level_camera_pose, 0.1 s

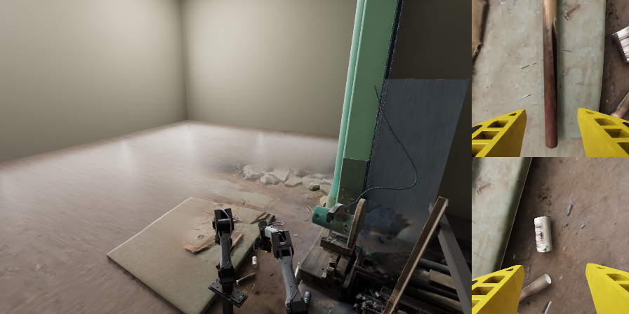R 171 1114 1384, -10 91 40, 98 16 -11, 61. L -74 1095 1410, 17 93 32, 90 -2 -44, 51. Camera 1262, 0 31 95, 100 0 0
R543778596490591540598516489061 L481774602517593532590498456051

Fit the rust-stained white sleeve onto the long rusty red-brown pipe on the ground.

R538784599487591540598518491060
